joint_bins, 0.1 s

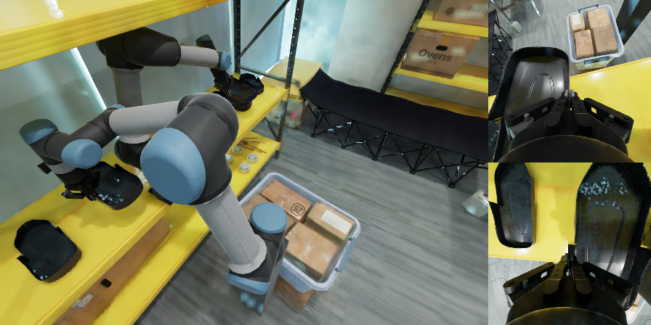R joints -79 -71 90 -108 -90 6, -250 316 191, 0 -2 -100, 100 8 0, 3. L joints -175 -73 97 -113 -119 110, 576 315 200, 3 -49 -87, -97 21 -15, 4. Camera -351 -385 848, 58 38 -72, 54 -84 0

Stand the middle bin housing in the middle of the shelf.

127 140 125 119 130 129 0 128 128 128 128 128 128 0
